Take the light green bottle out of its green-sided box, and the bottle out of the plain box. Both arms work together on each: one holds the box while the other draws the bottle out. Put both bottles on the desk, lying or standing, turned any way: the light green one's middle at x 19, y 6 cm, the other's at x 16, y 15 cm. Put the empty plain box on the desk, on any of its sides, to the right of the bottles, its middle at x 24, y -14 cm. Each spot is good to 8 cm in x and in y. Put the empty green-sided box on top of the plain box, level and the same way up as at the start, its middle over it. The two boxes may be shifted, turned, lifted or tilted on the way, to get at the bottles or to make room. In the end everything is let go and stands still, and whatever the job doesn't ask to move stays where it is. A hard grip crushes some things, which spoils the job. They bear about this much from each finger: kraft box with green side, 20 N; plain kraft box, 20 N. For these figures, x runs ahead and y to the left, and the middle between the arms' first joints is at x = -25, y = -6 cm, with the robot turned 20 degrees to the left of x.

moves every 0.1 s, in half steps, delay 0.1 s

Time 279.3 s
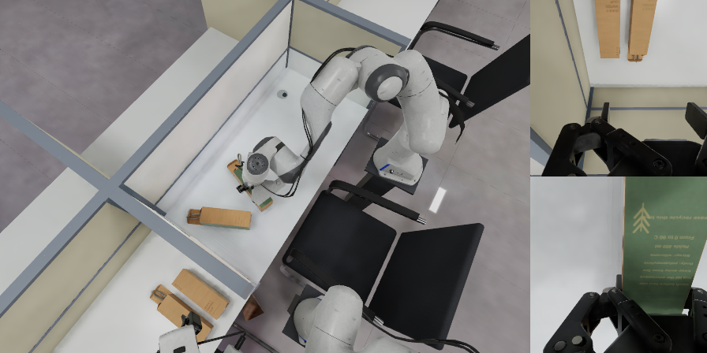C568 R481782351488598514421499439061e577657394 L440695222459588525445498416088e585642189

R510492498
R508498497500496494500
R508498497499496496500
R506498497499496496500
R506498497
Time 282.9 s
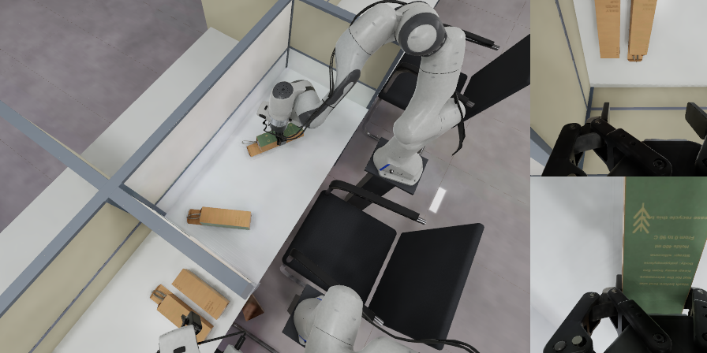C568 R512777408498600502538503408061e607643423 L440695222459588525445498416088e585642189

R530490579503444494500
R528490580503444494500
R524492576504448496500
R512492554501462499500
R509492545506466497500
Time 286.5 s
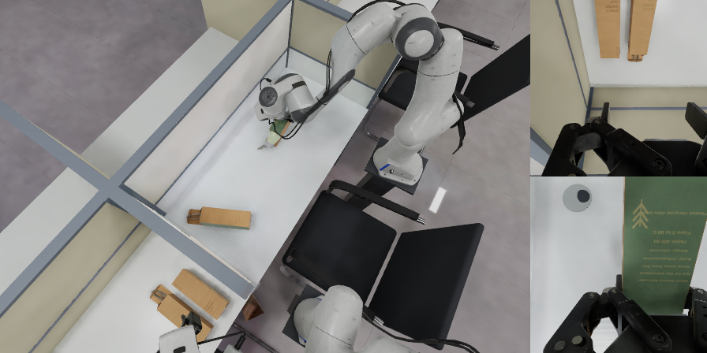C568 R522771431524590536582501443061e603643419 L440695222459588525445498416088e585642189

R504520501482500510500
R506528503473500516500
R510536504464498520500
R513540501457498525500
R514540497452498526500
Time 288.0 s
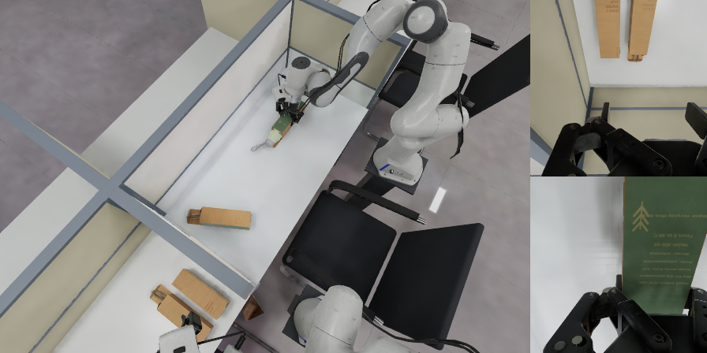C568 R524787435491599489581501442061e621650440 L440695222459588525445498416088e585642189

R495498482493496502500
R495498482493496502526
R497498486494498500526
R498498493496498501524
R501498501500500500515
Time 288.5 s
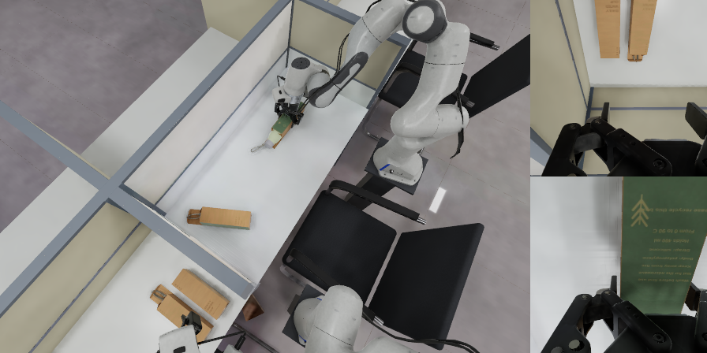C568 R523787432490598486582500443077e621651441 L440695222459588525445498416088e585642189

R502496507500500500506
R502496507
R501496504
hold
hold
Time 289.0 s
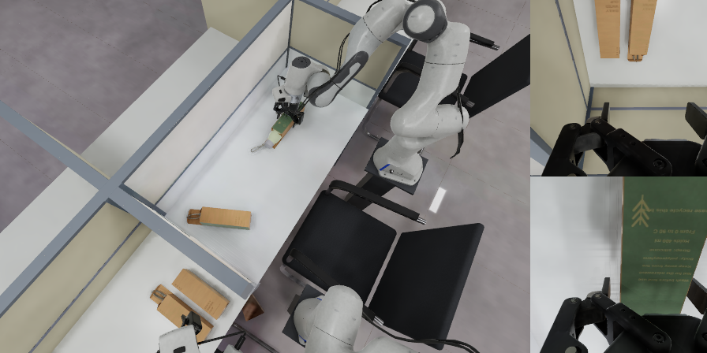C568 R523787432489598485582500443087e621651442 L440695222459588525445498416088e585642189

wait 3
R501486501
R501474501
R503442503
R507414507
R510398507506500497500
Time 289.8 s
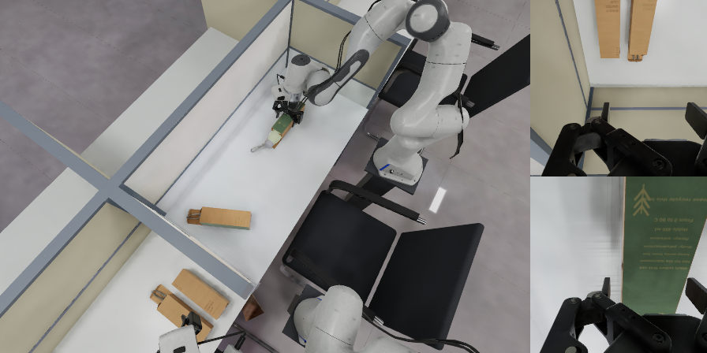C568 R521783431488598483582500443087e623650441 L440695222459588525445498416088e585642189

R511394505507502496500
R505420483508506494500
R495446465507510496500
R483474442507516496500
R475490431506522497500
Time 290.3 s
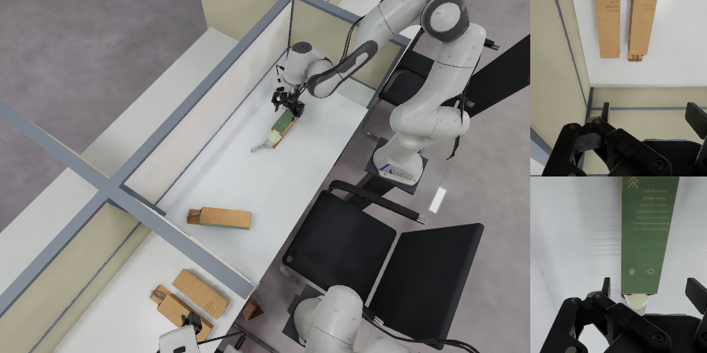C568 R519767427488598483581499441087e628643434 L440695222459588525445498416088e585642189

R465496427507526498500
R458498426507528501500
R455500432507530501500
R453500433507530501500
R462498455507524501500
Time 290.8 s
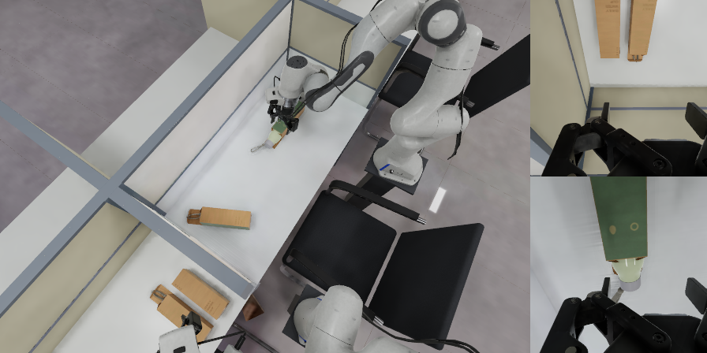C568 R513767410487598483573498432087e620640428 L440695222459588525445498416088e585642189

R460496456507524501500
R455496454509526503500
R448496442507528501500
R455494454506524503500
R451492450506524503500
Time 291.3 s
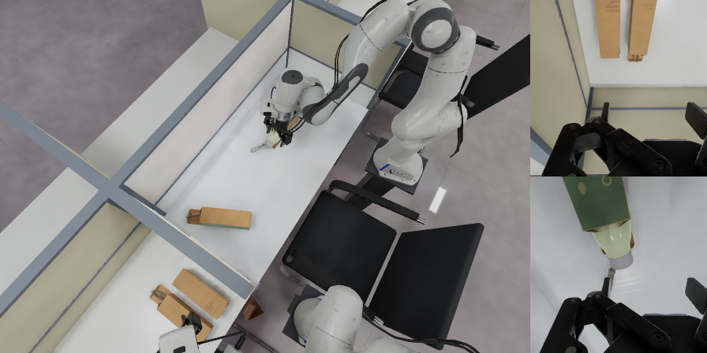C568 R508768397486598485564498423087e612639421 L440695222459588525445498416088e585642189

R450492449507526504500
R445494442506528503500
R454494453506522503500
R452494451507522504500
R450496449507524504500
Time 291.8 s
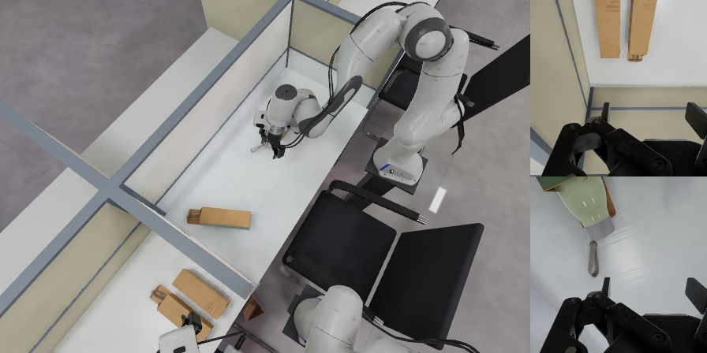C568 R501767383484598487554498416087e605639414 L440695222459588525445498416088e585642189

R447498440507528504500
R454498453506522503500
R452498449504522504500
R451502447504524504500
R445506439504526504500
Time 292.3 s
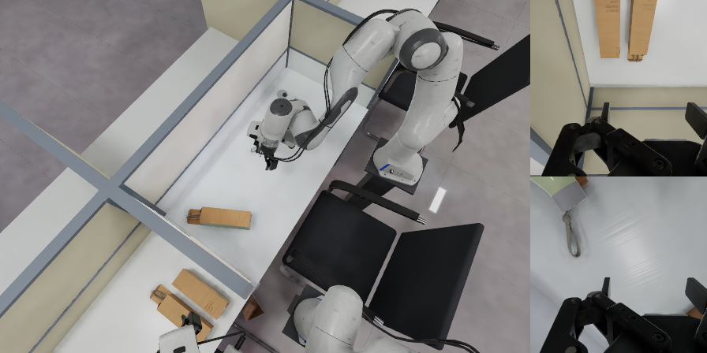C568 R494766371482598490543499410087e599640407 L440695222459588525445498416088e585642189

R452508449504520501500
R452510443503522500500
R449514440503524500500
R444518435503526500500
R454520447503520500500
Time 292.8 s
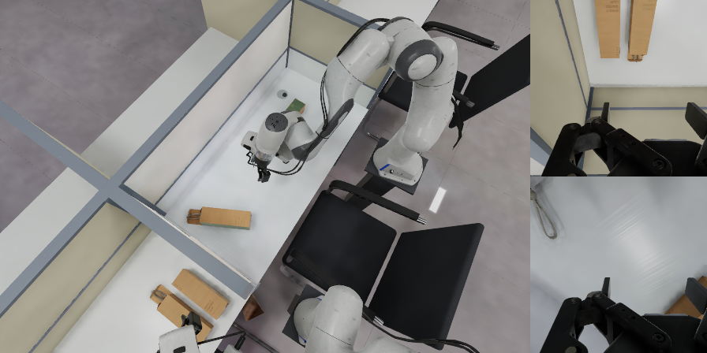C568 R487765358478597493532500405087e594642400 L440695222459588525445498416088e585642189

R452522446504520499500
R449524443504524499500
R444524435504526499500
R451524447504522499500
R451526444504522499500
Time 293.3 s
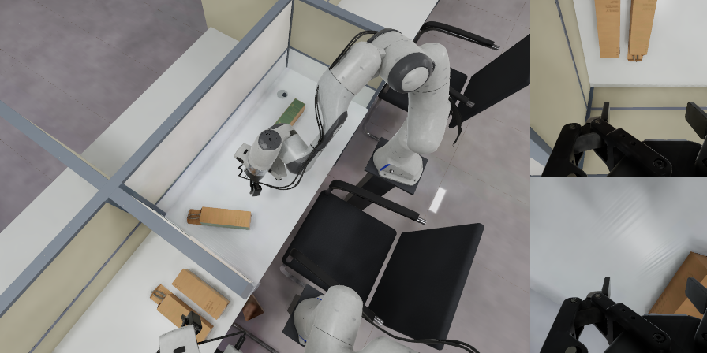C568 R481765344477597494520499402087e587645394 L440695222459588525445498416088e585642189

R447528443504524499500
R442528436503526500500
R450530449504522499500
R448530447506522500500
R445532447506522500500
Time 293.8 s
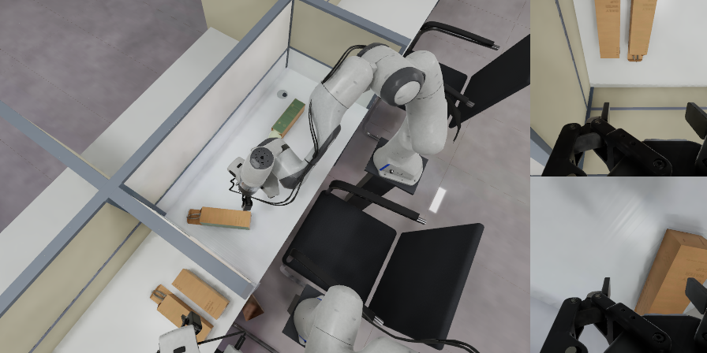C568 R474764331477597496509498400087e582650386 L440695222459588525445498416088e585642189

R444532446506524500500
R450532451506522500500
R455534460506518500500
R458534471506516500500
R463534481507516498500
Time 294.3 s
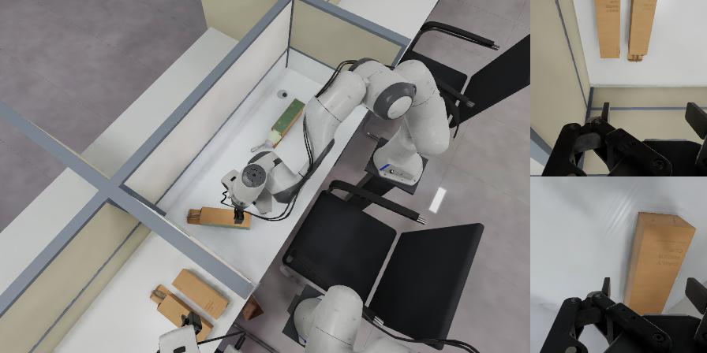C568 R468764319476597497499497400087e577656379 L440695222459588525445498416088e585642189

R466532489508514500500
R469532492508512500500
R473532493507512501500
R476532499507510501500
R477532500508510500500
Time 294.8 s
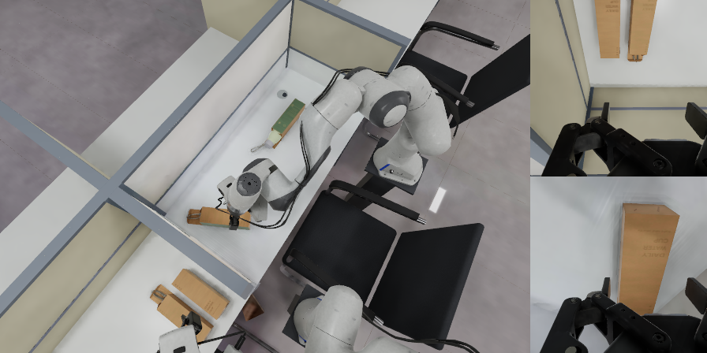C568 R465765314476597498494497400087e575660375 L440695222459588525445498416088e585642189

R479532502508510500500
R480532500508510500500
R482532505508508500500
R485532510508506500500
R486532514508506500500
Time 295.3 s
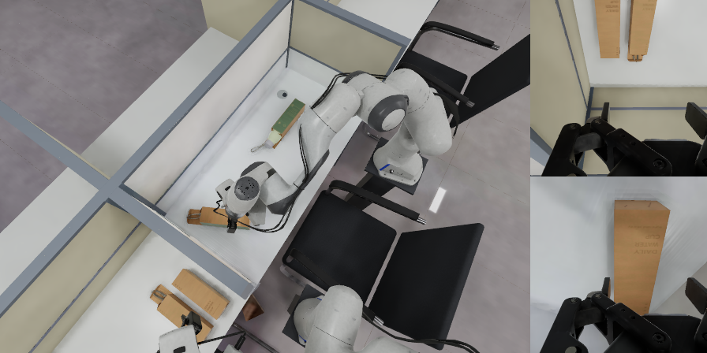C568 R463765312476597499492497400087e574662374 L440695222459588525445498416088e585642189

R488532516508506500500
R488532516508506500500
R490528510506504500500
R493520504
R496510501
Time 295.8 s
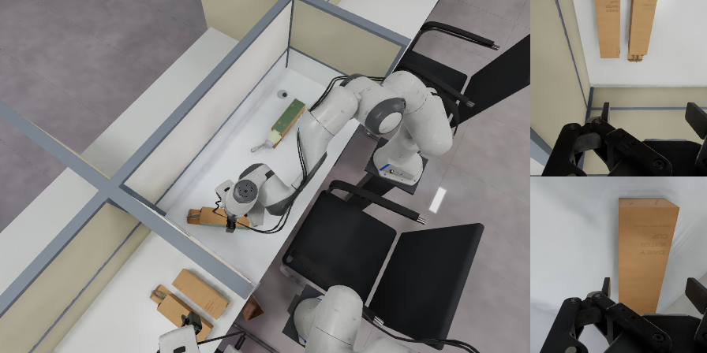C568 R462768313476597502490500401087e572664373 L440695222459588525445498416088e585642189

hold
R500494500
R501494501
R504496501
R504498501
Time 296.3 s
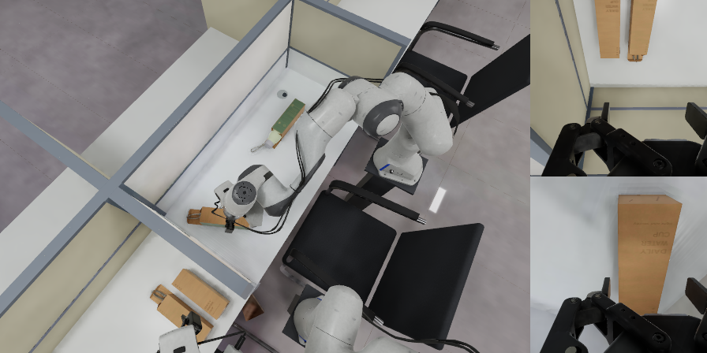C568 R461769313476597503489500401087e572666372 L440695222459588525445498416088e585642189

R506498503
R506498503
R506498503
R506498503
R506498503
R500500503
R494504503
R482512505
R468520505
R455530504
R443540501
R446548495
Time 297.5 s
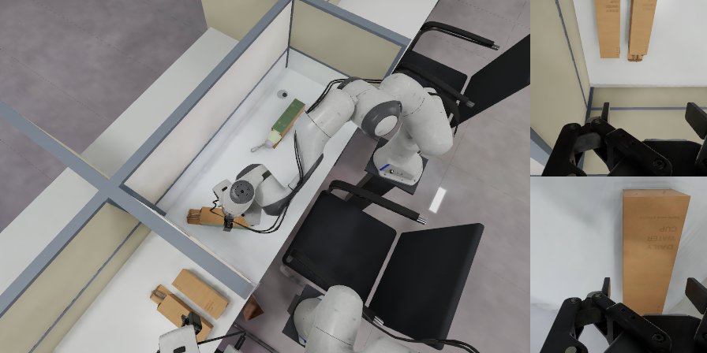C568 R459770315476597504488501401087e571667372 L440695222459588525445498416088e585642189

R452552492
R463552489
R472550489
R479548491
R481548493
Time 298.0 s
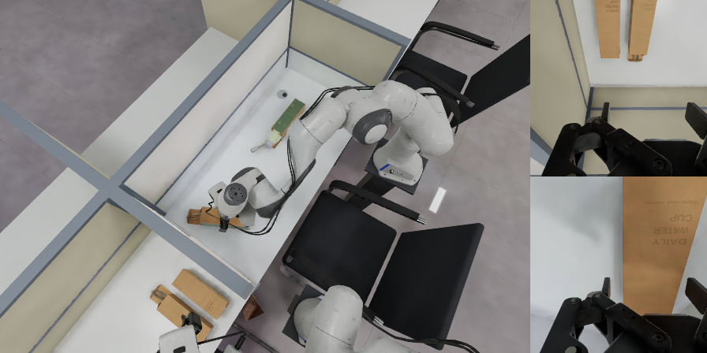C568 R455778315476597504488501401087e567675370 L440695222459588525445498416088e585642189

R483546495
R483542495
R481534493497494503500
R481526493497494503500
R480518492497496503500
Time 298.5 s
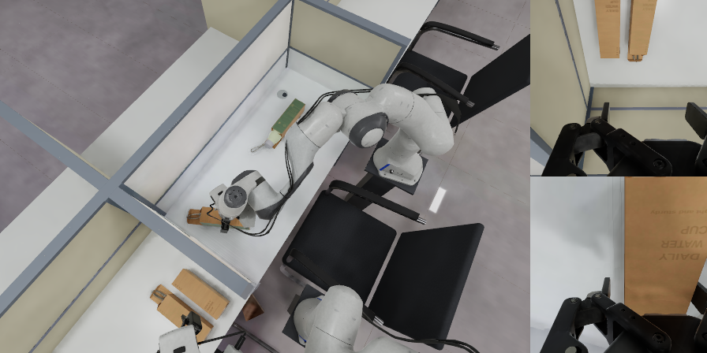C568 R455784316478597504488501401087e566678370 L440695222459588525445498416088e585642189

R480514492499496504500
R480512492499496504500
R481512490499496504500
R480512492497496503480
R484512493497496503480
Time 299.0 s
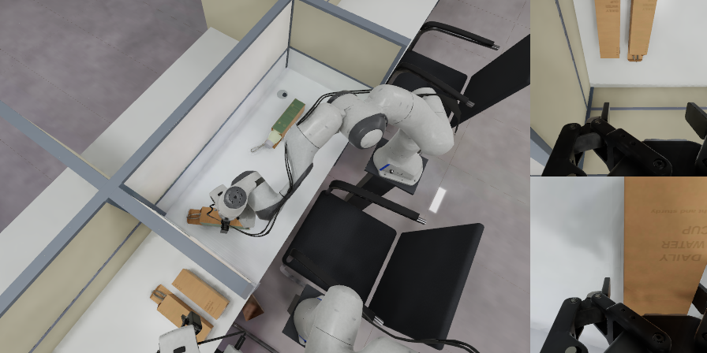C568 R455784315477597504488501401086e566679369 L440695222459588525445498416088e585642189

R487510496497498503482
R491506497499498501492
R497504500
hold
hold
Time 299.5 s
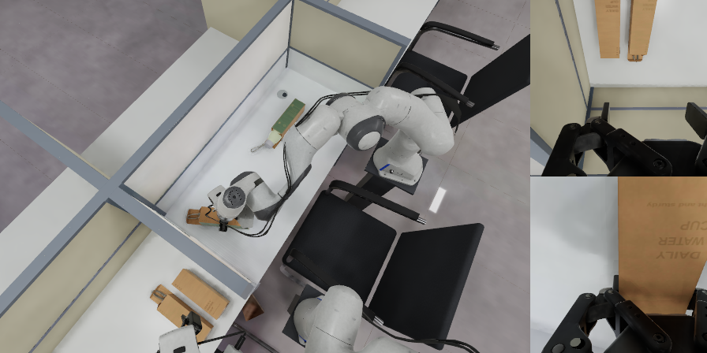C568 R453785315476597503490500401067e565681369 L440695222459588525445498416088e585642189

R503504500
R503504500
R503504500
R503504500
hold
R503502500
R504494501
R504484504
R507474507
R509464508
R509460508
R510456510
R510456510
R510456510
R511458508
R511460508
R514466508
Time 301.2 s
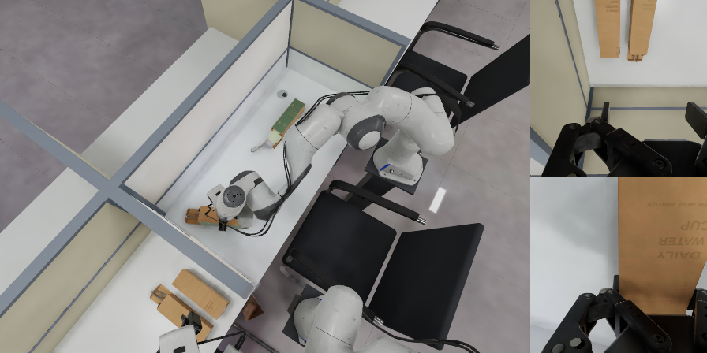C568 R452783315475597503490500400067e566680369 L440695222459588525445498416088e585642189

R516474504
R516486501
R513496498
R507502498
R501504499
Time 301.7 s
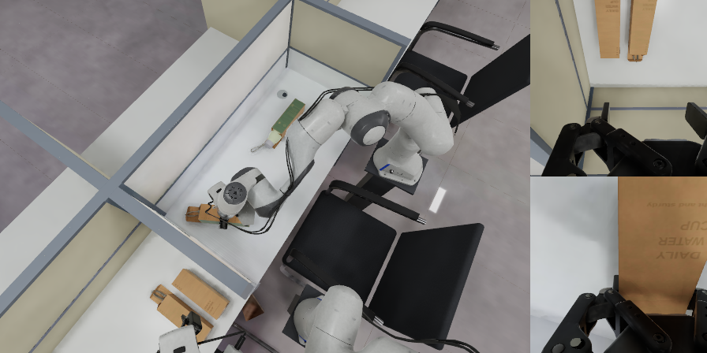C568 R454779316476597503490500400067e567676370 L440695222459588525445498416088e585642189

R497504500
R496502499
R494502497
R494502497
R494502497
R494502497
R494502497
R494502497
R502498507
R509492520
R528484540500498500500
R545476560500494500500
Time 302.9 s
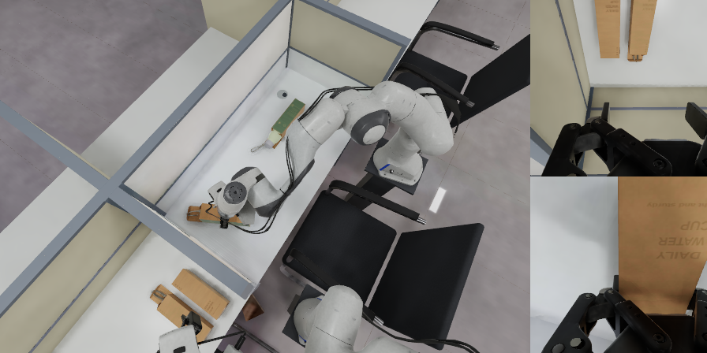C568 R454779317477597503490500401067e567675371 L440695222459588525445498416088e585642189

R551474557499492501500
R565470565500488503500
R576470568500484503500
R586470575501480501500
R576474562501484501500
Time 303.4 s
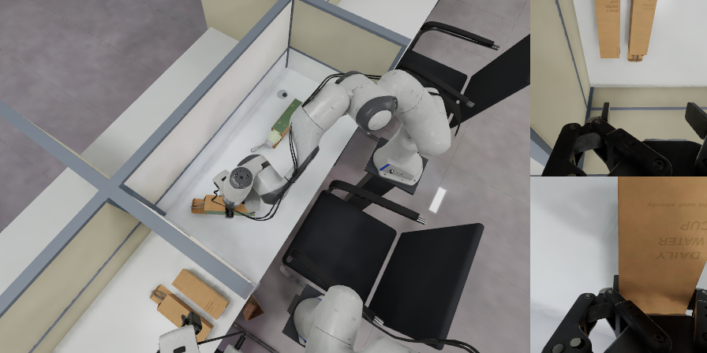C568 R460777327477597501496500400067e571666379 L440695222459588525445498416088e585642189

R580476564501482501500
R585478562500478500500
R590480568500474500500
R577480558500478500500
R579482562503478500500 L496496507
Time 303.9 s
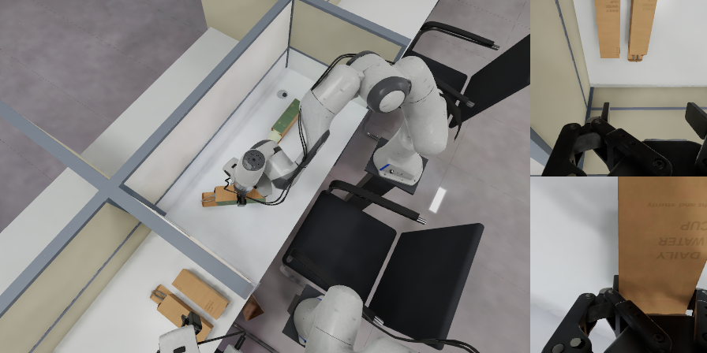C568 R470774338478598498508500400067e577656387 L440695222459588525445498416088e585642189

R582484562503476500500 L493492513503500503500
R589486566504472499500 L489488520
R576486554503478500500 L491488521
R577486558503478500500 L484478537507500507500
R579488559503476497500 L476468551510500510500
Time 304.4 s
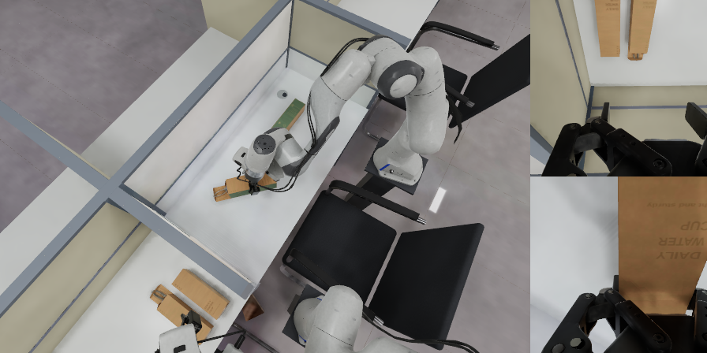C568 R481774350481598497523501403067e584649394 L439695223459588525445498417088e585642189

R585488565503474497500 L470462563512500511500
R570488557503478500500 L476468554509500508500
R570488559504478501500 L471464561510500510500
R575490561506476500500 L463458570513502512500
R582490565504474499500 L459452583514502514500
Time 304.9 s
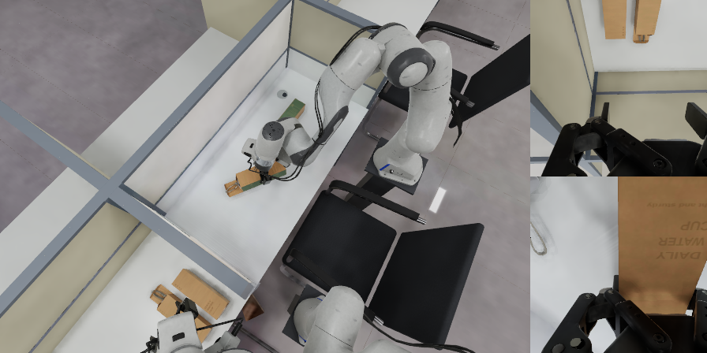C568 R492774360486599495537501407067e591644399 L436689231453583529444498417088e583641188

R568488554504480499500 L465462569513500510500
R569486558506480500500 L473466571510502507500
R572486561506476500500 L480468575509506505500
R580488566506474500500 L486464584509508505500
R568488557507480501500 L489470570507506504500
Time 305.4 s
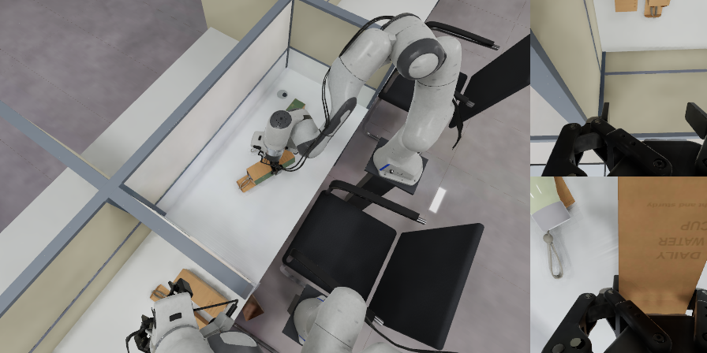C568 R503775370491599494551500414067e597639402 L432683244449578535441498419088e579639186

R568488560507480501500 L500476572504510501500
R569488561507478501500 L510482576503514500500
R576488568507474501500 L520484589501520499500
R562488560507480501500 L518486573501516499500
R565490562509480503500 L525490574499520496500
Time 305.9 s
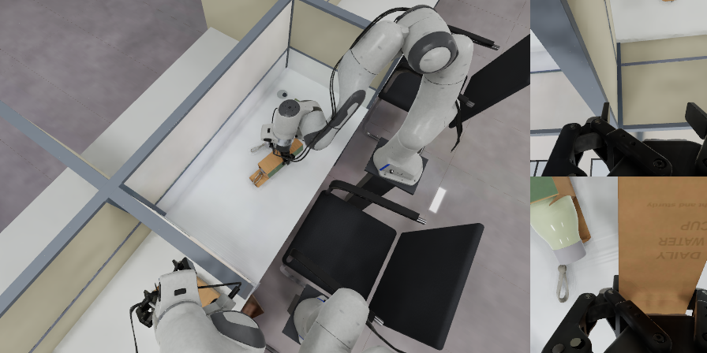C568 R514775381495600494564499423067e605635404 L433680257451577541434498425088e575638185

R568490565510478501500 L533494576494522494500
R573490571508474500500 L541494587493526493500
R562490560510480501500 L534494571494524494500
R558490558511482500500 L535496573494524492500
R556490554516482498500 L537496574494526492500
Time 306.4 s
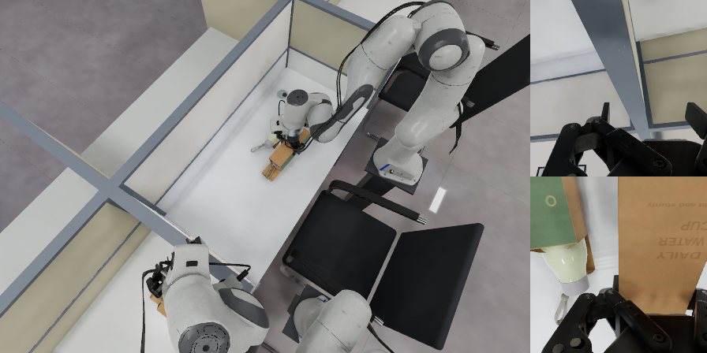C568 R525776392499600495574497433067e611632403 L440680270458579544426497433088e571637184

R558488555517480497500 L544496584491530492500
R548488546517486497500 L535496570493526493500
R539486540520488494500 L535496573493526493500
R532484533524492490500 L538496576493528493500
R529484533528490488500 L543496585491530492500
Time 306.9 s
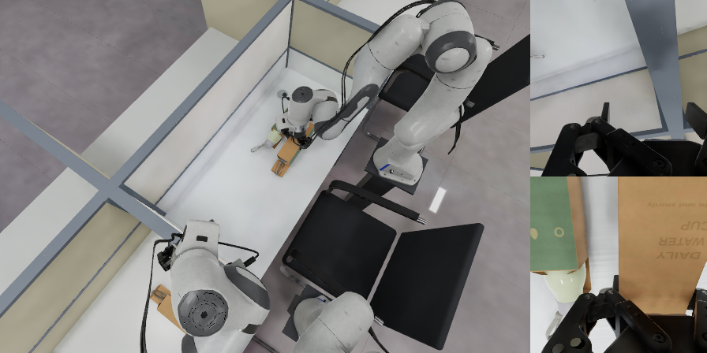C568 R532776398504600500580497441067e614630400 L447680283467582546417497445088e566635184

R520486528525494491500 L535494570493524493500
R509484522528498491500 L535496573493526493500
R502482518531502488500 L538498576493528493500
R496482516535502487500 L544500584491530492500
R492484511528502491500 L534498569493524493500
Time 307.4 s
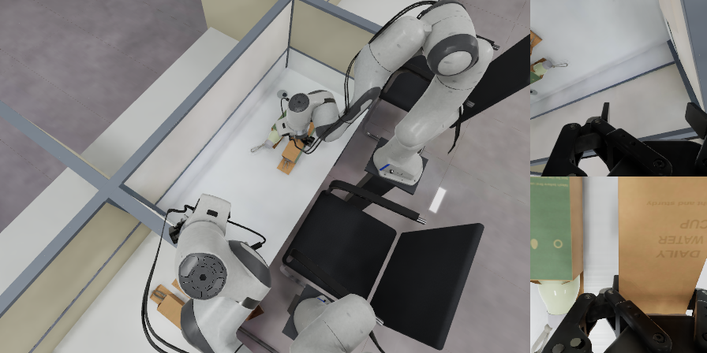C568 R537775400513598513583496444067e614630398 L455680296476585547409498458088e560632187

R489490509524504492500 L535508570491526495500
R490494510523504494500 L538516570489530495500
R489498512521504493500 L545524577489534495500
R489500509518504495500 L548536577487534496500
R489500509514504497500 L548546574487536496500
